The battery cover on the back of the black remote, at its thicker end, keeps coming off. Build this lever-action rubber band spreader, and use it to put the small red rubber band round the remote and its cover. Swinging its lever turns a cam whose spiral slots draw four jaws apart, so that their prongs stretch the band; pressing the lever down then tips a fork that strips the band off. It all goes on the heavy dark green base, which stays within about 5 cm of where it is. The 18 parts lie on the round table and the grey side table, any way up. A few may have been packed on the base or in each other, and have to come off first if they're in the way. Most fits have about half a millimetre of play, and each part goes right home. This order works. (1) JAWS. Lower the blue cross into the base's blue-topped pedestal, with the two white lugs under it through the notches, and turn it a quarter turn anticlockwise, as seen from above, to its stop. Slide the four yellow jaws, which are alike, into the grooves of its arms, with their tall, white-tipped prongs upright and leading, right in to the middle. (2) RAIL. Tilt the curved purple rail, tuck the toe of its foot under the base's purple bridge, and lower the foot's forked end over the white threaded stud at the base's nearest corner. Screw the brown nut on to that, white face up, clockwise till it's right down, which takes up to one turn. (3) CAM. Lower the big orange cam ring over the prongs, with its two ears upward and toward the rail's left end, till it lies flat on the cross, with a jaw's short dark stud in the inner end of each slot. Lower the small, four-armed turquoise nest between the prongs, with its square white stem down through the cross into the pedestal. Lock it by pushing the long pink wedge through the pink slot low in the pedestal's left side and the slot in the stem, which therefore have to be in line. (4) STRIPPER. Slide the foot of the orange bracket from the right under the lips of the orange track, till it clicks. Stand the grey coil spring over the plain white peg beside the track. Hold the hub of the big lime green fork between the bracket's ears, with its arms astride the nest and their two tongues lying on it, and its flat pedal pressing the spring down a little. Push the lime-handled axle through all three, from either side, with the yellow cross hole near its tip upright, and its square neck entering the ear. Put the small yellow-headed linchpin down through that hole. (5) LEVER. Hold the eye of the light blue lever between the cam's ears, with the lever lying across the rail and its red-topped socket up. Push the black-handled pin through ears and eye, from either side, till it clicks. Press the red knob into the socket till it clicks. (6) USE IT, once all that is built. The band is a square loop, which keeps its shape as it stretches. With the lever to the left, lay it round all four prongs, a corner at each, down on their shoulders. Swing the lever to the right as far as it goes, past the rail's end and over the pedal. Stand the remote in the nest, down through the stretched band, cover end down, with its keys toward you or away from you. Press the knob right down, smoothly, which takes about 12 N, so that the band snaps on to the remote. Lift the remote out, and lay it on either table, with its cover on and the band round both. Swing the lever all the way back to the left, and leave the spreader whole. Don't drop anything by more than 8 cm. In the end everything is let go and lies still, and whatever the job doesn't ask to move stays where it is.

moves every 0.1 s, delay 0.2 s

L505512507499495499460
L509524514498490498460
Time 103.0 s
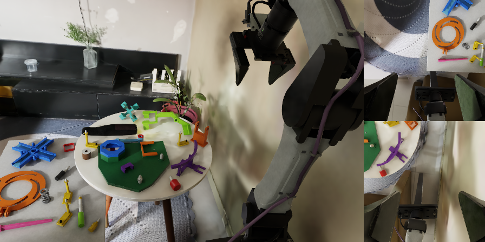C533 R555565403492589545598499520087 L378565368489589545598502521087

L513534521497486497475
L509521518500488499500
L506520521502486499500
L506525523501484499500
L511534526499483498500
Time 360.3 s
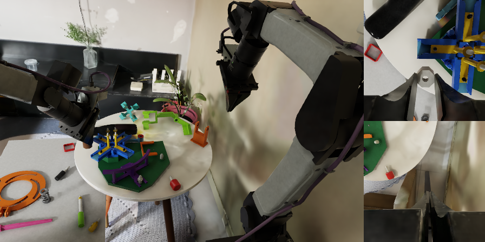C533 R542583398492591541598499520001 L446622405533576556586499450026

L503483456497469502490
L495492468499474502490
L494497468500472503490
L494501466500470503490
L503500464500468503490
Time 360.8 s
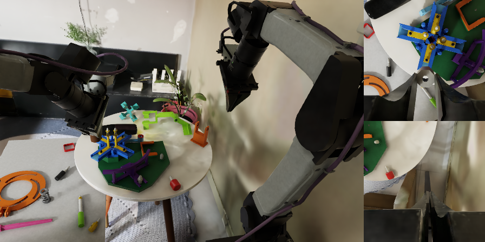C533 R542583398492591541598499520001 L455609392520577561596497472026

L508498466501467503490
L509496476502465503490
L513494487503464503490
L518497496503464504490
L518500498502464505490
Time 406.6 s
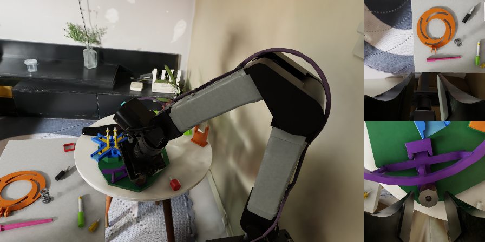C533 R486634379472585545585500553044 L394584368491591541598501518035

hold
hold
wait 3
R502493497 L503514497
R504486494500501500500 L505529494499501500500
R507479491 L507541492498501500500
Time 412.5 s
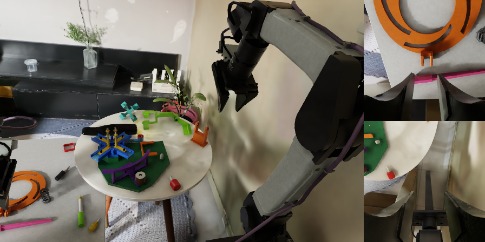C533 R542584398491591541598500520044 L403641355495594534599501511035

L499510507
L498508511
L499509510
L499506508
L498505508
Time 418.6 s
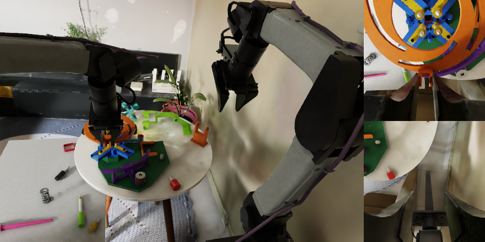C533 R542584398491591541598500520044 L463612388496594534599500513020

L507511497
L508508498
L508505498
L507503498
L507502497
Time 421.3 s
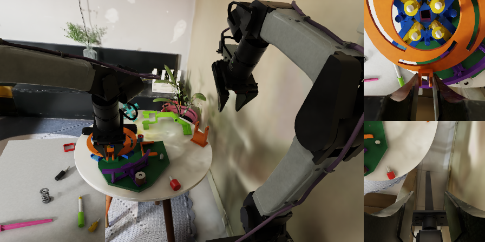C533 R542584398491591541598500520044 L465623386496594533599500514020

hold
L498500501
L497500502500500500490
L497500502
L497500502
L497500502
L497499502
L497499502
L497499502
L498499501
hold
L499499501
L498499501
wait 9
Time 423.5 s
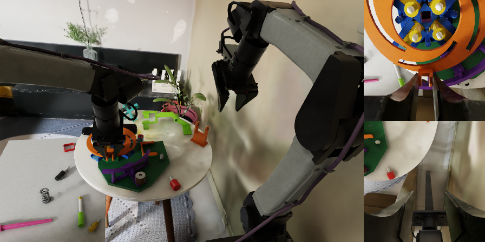C533 R542584398491591541598500520044 L465623386496594533599500513020

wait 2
L500500500
L500501500
L501502500
L501503501
L501503501
L501503501
L501506500
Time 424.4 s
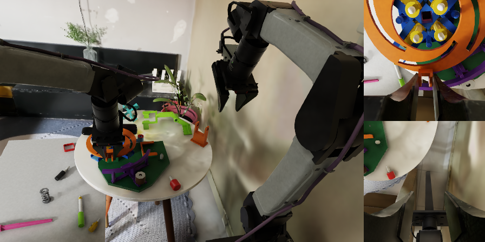C533 R542584398491591541598500520044 L465624386496594533599500513020

L501508501
L501508500
L501505500
L501504500
L501503500
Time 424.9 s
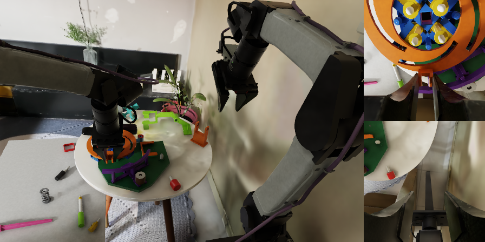C533 R542584398491591541598500520044 L465625387496594534599499513020

L501503500
L501503500
L501503500
L500503500
L500503500
L500502500
L500502500
L500502500
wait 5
L504501500499495500490
L507500500499490500490
L507500500499489500490
L509499500500486499490
L509499502501484499490
L510499502501483500490
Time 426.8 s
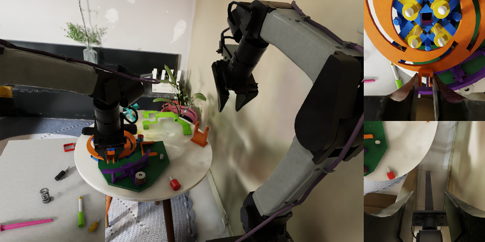C533 R542584398491591541598500520044 L465626387494595532598500518020

L509499502501485500490
L507499502501486500490
L505499502502490500490
L504499501502492500490
L503499501502494500490
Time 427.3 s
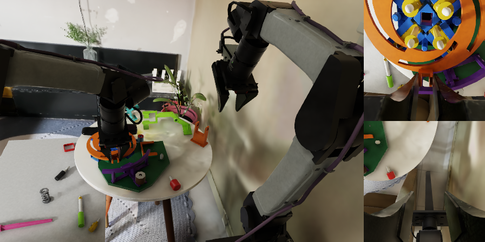C533 R542584398491591541598500520044 L468626387490595530595500531020

L503499501502495501490
L502499501501496501490
L502499500501497501490
hold
hold
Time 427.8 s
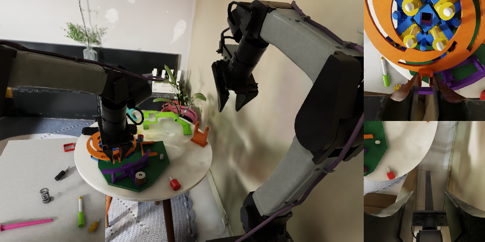C533 R542584398491591541598500520044 L468626388489595531594499535020

L500499500500500500518
L500499500500500500518
L500498500500500500516
L500496500
L500494501
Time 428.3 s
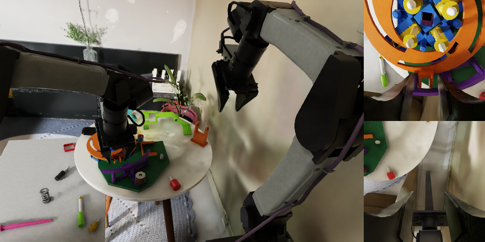C533 R542584398491591541598500520044 L469627388488594531593500538036

L500494501
L500494501
L500494501
L500494501
L500494501
L500494501
L501494501
L501495501
L500495501
L500496500
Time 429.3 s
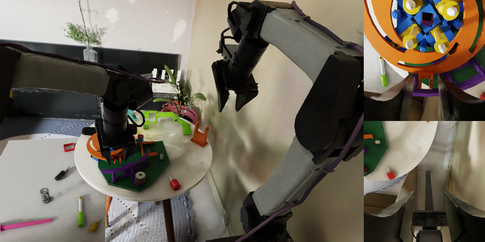C533 R542584398491591541598500520044 L469627388488595530593500537037

L500496500
L500498500
hold
hold
hold
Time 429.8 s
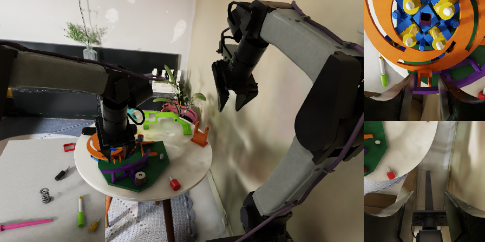C533 R542584398491591541598500520044 L469626388489594531593499537037

R491505507503493497530 L501487495500501500500
R481509514505485495530 L502473490499502500500
R476513518506481494518 L499459489
R476517519506480493500 L497452489
R480517518506482492500 L492454488497501502500
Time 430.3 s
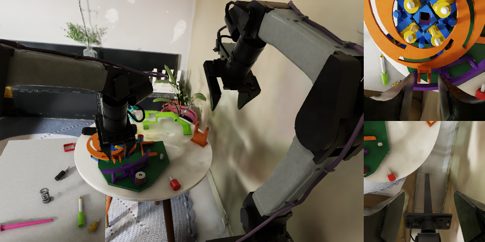C533 R539584400489590543597499526074 L469622388490594533593497537037

R481514518507482492500 L478467483496502504500
R481514518507482492500 L465478479495502505500
R481514518507482492500 L455483477495503505500
R481515518507482492500 L450488480495503505500
R481515518507482492500 L448493482495503505500
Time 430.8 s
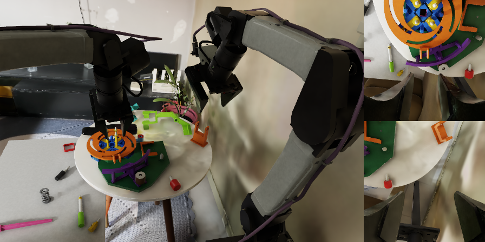C533 R531588406485588546589492544074 L468604387493593537594494534037

R481515518507482493500 L451497482495503505500
R486512513505486494500 L466503484495503504500
R485511513505486494500 L467502485495504503500
R483512513505485494500 L465501485495505503500
R480514514506483493500 L458499484495504503500
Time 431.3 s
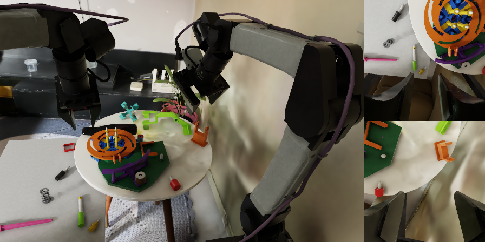C533 R524592412481586548577482561074 L450595382491592539595496532037

R484513511505486494500 L468500487496503501500
R484513511505486494500 L470501485496504501500
R482513512505485494500 L468503483494505501500
R479515514506483494500 L461503482494505501500
R483513510504486495500 L470503485494505501500
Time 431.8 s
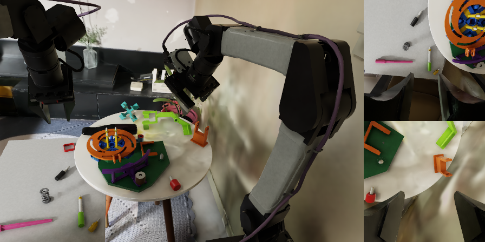C533 R519594417478584550566475571074 L436590380489591541595498530037

R483513510505485495500 L471504484495506501500
R481513511505484495500 L470505484494506501500
R477515512506482494500 L462505482494506500500
R480514509504485495500 L472505486495505500500
R479513509504484496500 L473506485495506500500
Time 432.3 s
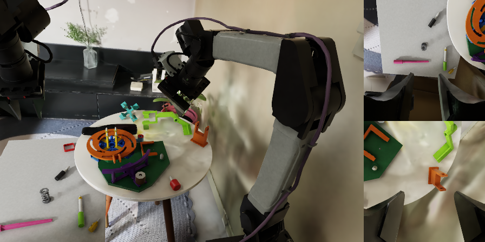C533 R514597421475582551553467578074 L421586376488590542596500527037

R479513510505483496500 L472507485495507499500
R475514512505481496500 L464507484495507499500
R477512508504484497500 L473507487495506499500
R476511508504484497500 L476506488496507499500
R475509510506483497500 L475507488495508498500
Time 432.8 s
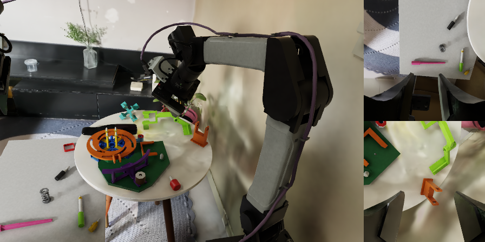C533 R509602426473582551538461584074 L405583372486589543596502527037

R472510512506481496500 L466506486495507498500
R476508510505484497500 L475507488496506498500
R471508513506481497500 L492508492496507497500
R466506518508477497500 L505509497497507496500
R460508522510473496500 L507510498496506495500
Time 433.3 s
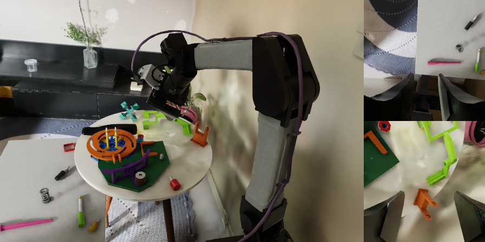C533 R505606429470582549523457587074 L392581369485589543597504525037

R457510522511471495500 L507510499496504495500
R457511521511470494500 L507510499497503495500
R456509522511469495500 L505510499497502496500
R456508522511469495500 L503509499497501497500
R457509521511469495500 L501506500
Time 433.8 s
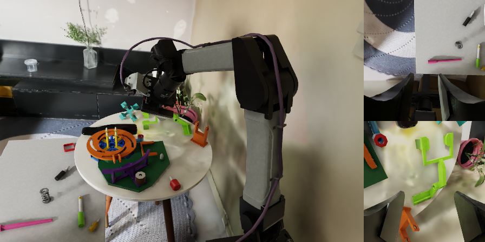C533 R495612437464581546494449586074 L393582368490590543598503519037

R457510520511469494500 L499504501
R457512518511469494500 L499504501
R459512517510470494500 L499503501
R462511513509473495500 L499502501
R466509510507476496500
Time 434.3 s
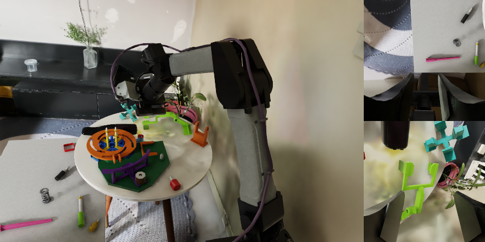C533 R483617447457580541463443573074 L394583368492591542598501518037

R474506502504482497500
R477507499503484498500
R480509497501486497500
R481512497501487497500
R482513496500488497500
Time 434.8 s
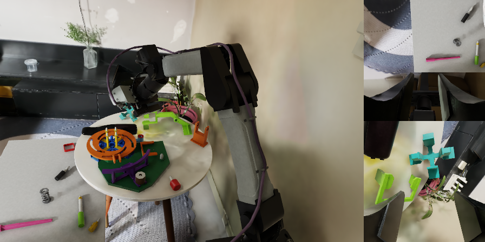C533 R476618453452579540447438559074 L394584368492591541598501518037

R483514493499488497500
R482513494499488497500
R482512494499488497500
R485513492498490497500
R488512490497492498500
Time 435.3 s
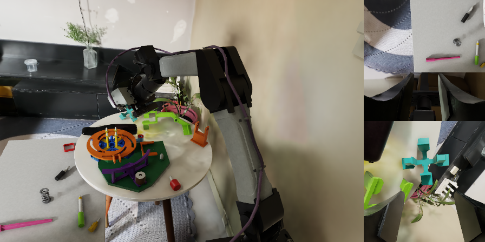C533 R473619456451578538441438551074 L394584368492591541598501518037

R490512489497494498500
R490511489497494499500
R490511489497495499500
R490511489496495499500
R491510490496496499500
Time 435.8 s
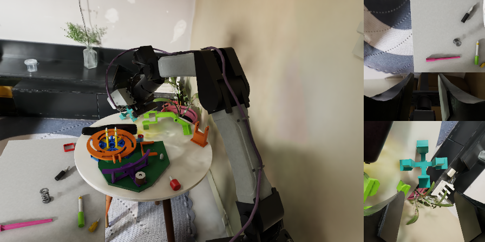C533 R472620456451579537438438548074 L394584368492591541598501518037

R495507493497497499500
R499502497
hold
R501498501
R501498502
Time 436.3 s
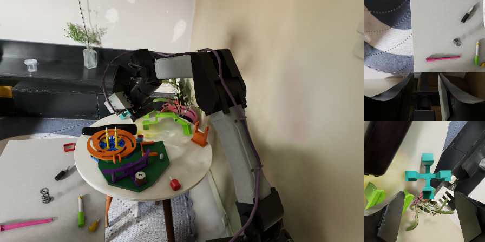C533 R469623453450580532435441548074 L394584368492591541598501518037

R501499502
R501499502
R501499502
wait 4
R497506502
R494512503
R494512503
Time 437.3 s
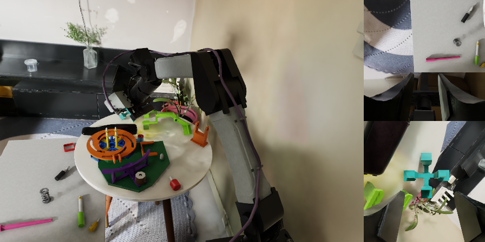C533 R469622454450580532435440547074 L394584368492591541598501518037

R493513503
R491509504
R489506505
R490503504
R490502504
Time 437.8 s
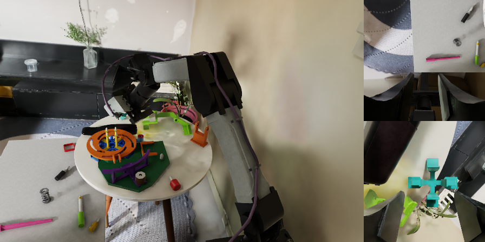C533 R468628454451582530434442549074 L394584368492591541598501518037

R489501505503501502500
R488502506503501502500
R488504506503501502500
R490504505502502502500
R492502504502502501500
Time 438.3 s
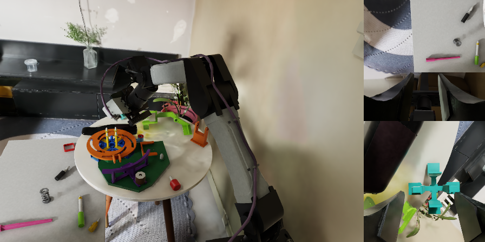C533 R467630455451582530434443548074 L394584368492591541598501518037

R493499504502502501500
R494498503502502501500
R495499501502502501500
R496500501
R496500501
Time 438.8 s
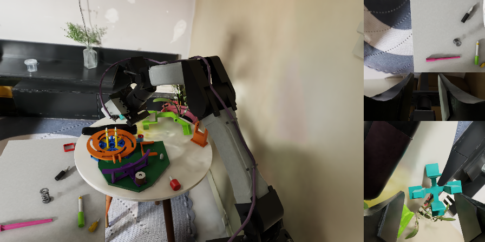C533 R465631456450581530434442548074 L394584368492591541598501518037

R498501501
R501501502
R502502502
R502503501
R503504500
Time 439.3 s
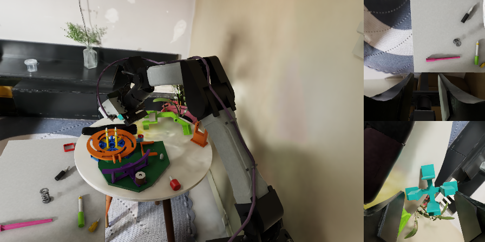C533 R464630456450580532435440548074 L394583368492591541598501518037

R502504499
R502504499
R502503499
R502502499
R502502499
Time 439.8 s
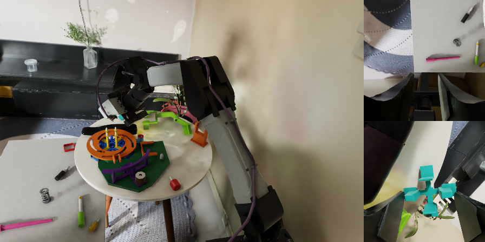C533 R464631456450580533435440548074 L394583368492591541598501518037

hold
hold
hold
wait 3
R500499500500500500460
R500498500500500500460
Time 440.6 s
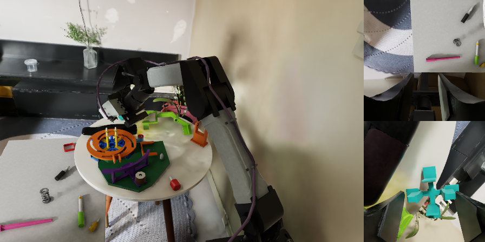C533 R464631456451581532435441548074 L394583368492591541598501518037

R501500498499500500460
R501500499499500500460
R501500498499500500460
hold
hold
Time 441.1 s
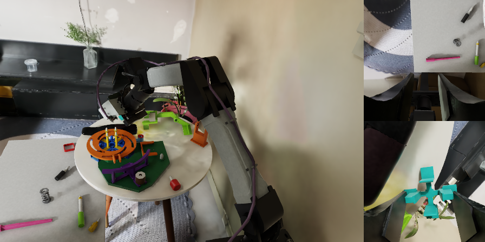C533 R464631456450580533436440548067 L394583368492591541598501518037

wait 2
R500483498
R500466497498500501490
R497450486493503505490
R494435476488505510490
R491434466484506514490
R487431460482507516490
R485434455480507517490
R484441452478507517490
